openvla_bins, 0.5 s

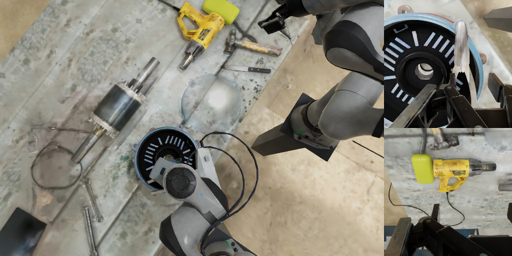R 221 -331 799, -39 -14 91, -57 81 -12, 88. L -31 177 942, -2 17 99, 30 94 -15, 48. Camera 1130, 0 -15 -99

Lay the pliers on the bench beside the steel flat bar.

128 128 128 128 128 128 255 129 128 132 128 129 128 141
